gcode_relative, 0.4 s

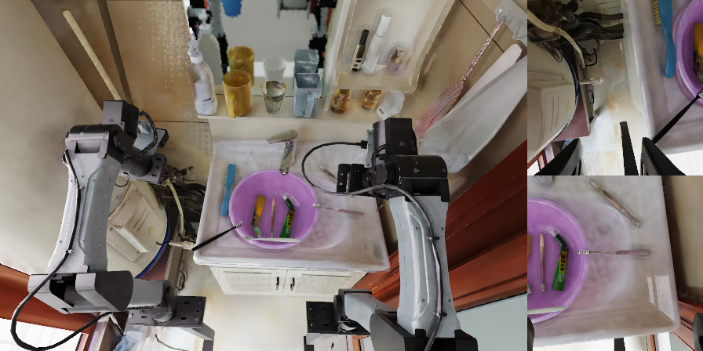R 244 -253 328, 50 -4 -87, -8 -100 1, 98. L 277 259 297, 37 -4 -93, -15 -99 -2, 38. Camera -121 -35 873, 57 3 -82, 4 -100 -1

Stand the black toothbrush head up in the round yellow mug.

T1 G91 G1 X-20.3 Y-30.2 Z10.5 A-0.1 B-3.5 C-2.1 S98.2
T2 G91 G1 X-0.1 Y-34.4 Z-28.1 A2.6 B6.9 C-8.5 S38.4
